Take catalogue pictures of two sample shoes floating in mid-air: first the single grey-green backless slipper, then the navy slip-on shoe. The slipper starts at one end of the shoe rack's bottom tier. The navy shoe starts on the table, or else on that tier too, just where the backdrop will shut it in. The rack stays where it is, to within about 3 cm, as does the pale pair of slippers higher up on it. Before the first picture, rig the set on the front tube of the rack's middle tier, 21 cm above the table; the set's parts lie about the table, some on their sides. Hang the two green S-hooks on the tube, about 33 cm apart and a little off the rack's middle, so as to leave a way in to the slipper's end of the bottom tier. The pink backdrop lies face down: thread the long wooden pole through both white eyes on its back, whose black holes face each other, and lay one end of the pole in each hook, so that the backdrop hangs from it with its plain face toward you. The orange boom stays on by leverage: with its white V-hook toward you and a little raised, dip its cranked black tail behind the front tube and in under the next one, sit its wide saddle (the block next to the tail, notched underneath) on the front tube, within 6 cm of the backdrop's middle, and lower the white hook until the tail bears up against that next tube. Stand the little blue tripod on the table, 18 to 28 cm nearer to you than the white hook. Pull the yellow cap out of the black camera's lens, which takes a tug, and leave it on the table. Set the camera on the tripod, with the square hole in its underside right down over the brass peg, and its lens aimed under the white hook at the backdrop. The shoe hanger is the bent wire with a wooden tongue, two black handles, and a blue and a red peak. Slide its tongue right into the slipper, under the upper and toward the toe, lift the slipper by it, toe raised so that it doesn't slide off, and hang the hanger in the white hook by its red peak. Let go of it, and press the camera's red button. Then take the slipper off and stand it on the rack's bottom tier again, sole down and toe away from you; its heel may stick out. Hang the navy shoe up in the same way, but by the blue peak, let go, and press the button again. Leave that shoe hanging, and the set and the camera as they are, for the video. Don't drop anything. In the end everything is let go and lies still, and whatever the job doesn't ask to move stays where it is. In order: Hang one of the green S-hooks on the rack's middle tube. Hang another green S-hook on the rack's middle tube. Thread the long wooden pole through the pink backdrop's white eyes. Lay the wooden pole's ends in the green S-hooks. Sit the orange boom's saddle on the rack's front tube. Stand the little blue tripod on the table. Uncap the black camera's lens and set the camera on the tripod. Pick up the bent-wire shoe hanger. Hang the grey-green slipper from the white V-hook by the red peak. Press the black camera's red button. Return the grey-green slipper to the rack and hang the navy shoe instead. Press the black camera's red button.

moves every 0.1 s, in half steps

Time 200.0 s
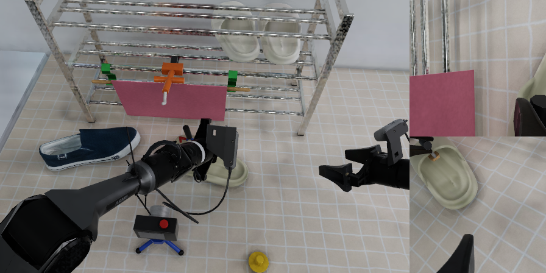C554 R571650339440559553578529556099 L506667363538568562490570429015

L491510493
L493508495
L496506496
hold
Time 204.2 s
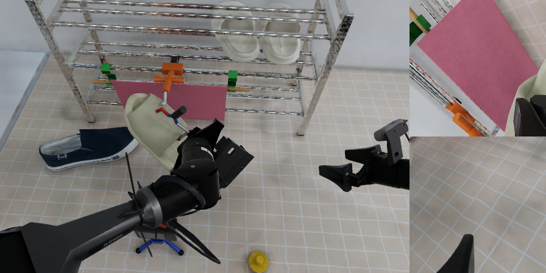C554 R571650339440559553578529556099 L492641353492559581435558452015

L498506540
L497512547
L501516546
L504520542
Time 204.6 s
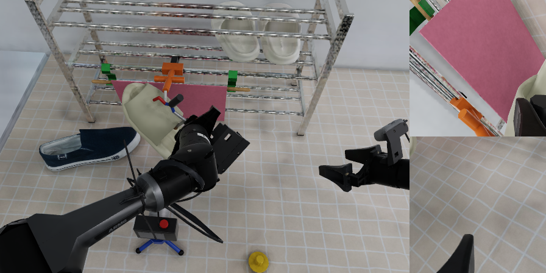C554 R571650339440559553578529556099 L491640360491558581435558451015

L506524538
L507532525
L506538516
L507540507
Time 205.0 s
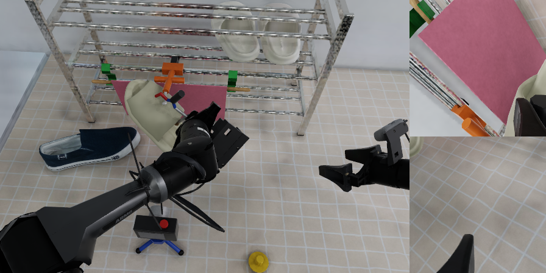C554 R571650339440559553578529556099 L491643363491558581434558451015

L504542504
L500538502
L500538502
L500538504
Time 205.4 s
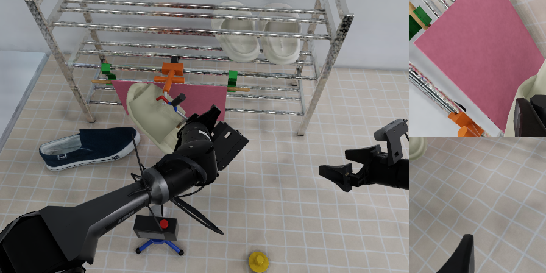C554 R571650339440559553578529556099 L492645364492558581435558451015

L500540504
L500540502
L498538502
L498532502
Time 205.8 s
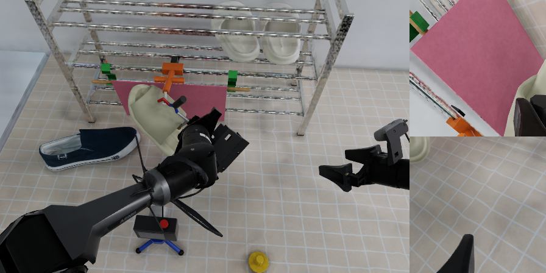C554 R571650339440559553578529556099 L492647364492558581434558452015

L498530500
L496528500
L496528500
L496528500
L496528500
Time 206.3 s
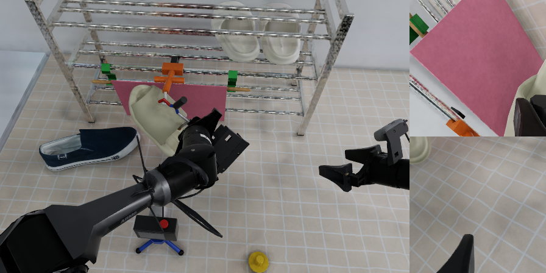C554 R571650339440559553578529556099 L492648364493558581434558453015

L496524500
L496520498
L498518496
L498516496
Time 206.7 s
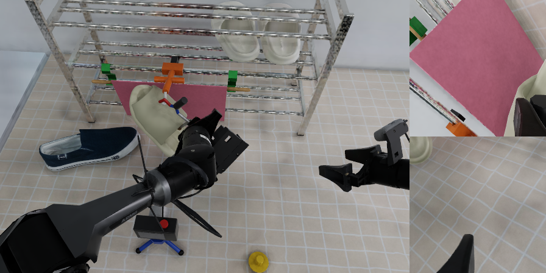C554 R571650339440559553578529556099 L492649364493558581433558453015

L498514496
L498512496
L498510496
L498510498
L498510498
R500500500500500500460 L500508498498498500526
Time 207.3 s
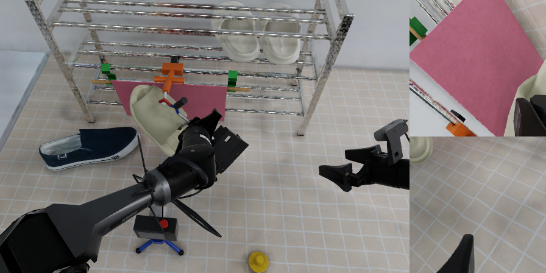C554 R571650339440559553578529556092 L492649364493558581434558453018

R500500500500500500460 L500508498498498500526
R500500500500500500460 L498504498498500500520
R500500500500500500460 L502482504
R500500500500500500460 L505474506506504501500
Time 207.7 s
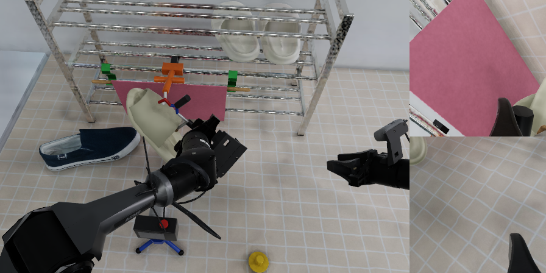C554 R571650339440559553578529556029 L491654363491561579435556449040

R500500500500500500464 L505474506506504501500
R500500500500500500480 L504476504506504501500
L502478504506504499500
L502482504
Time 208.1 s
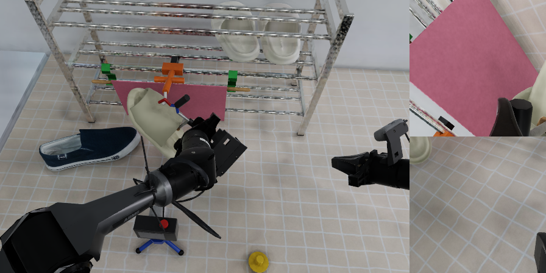C554 R571650339440559553578529556000 L491652364492560580434557451040

L504490502
L502498502
L502500500
hold
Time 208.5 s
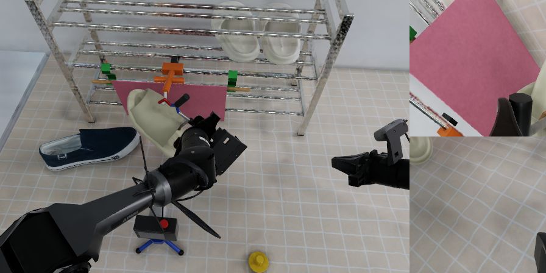C554 R571650339440559553578529556000 L491651364492559580434557451040

R502484502 L503492488
R504470504502502498500 L504484476
R509430509504506498500 L497470452496496496500
R514398515506508495500 L487464433493492495500
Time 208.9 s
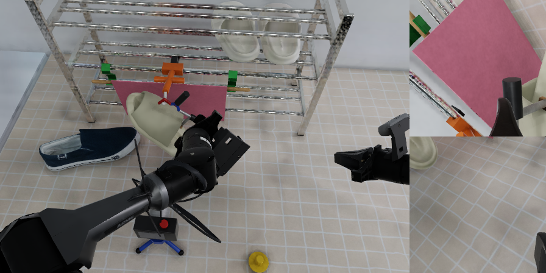C554 R571646340440559554578528555000 L493647362494558581435559453040

R508364515505510493500 L457478436484482486500
R501346514505510493500 L434494448477474476500
R449394491501502486500 L419506458472466467500
R400452470494494479500 L414512461470462461500
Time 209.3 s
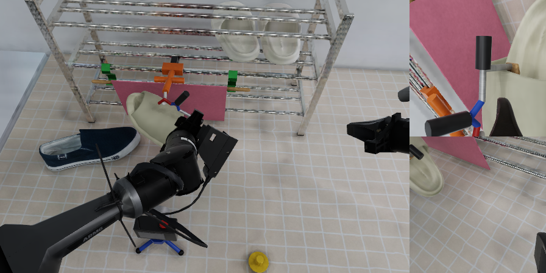C554 R567622341445560558581522554000 L483641353493566575452563439040

R369514455487486473500 L415512458469460455500
R367544455487486471500 L419510456471460451500
R369560457487488473500 L427506451472458443500
R369562459489488473500 L432502447471456437500
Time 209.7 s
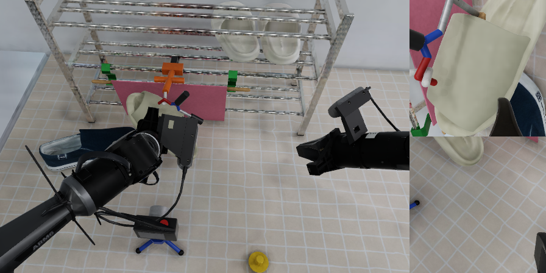C554 R542628331448573545576516563000 L469639346496578563486562423040

R367558461491488473500 L444492441475454428500
R367554461491488473500 L453482438478454422500
R364558464491488473500 L465470437483454417500
R362560468491488473500 L476462440487454413500
